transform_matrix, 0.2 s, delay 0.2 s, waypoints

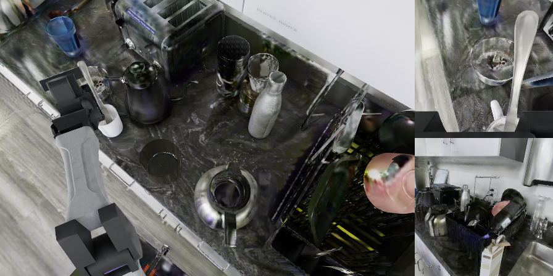R 256 514 88, 29 69 -66, 92 -39 0, 30. Camera 152 5 782, 34 27 -90, 63 -78 1
matrix: 0.263 0.919 0.295 0.256 0.610 -0.395 0.687 0.514 0.748 0.000 -0.664 0.088; gripper: 0.030

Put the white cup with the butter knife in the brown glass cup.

matrix: 0.269 0.921 0.281 0.258 0.633 -0.389 0.670 0.508 0.726 -0.003 -0.688 0.070
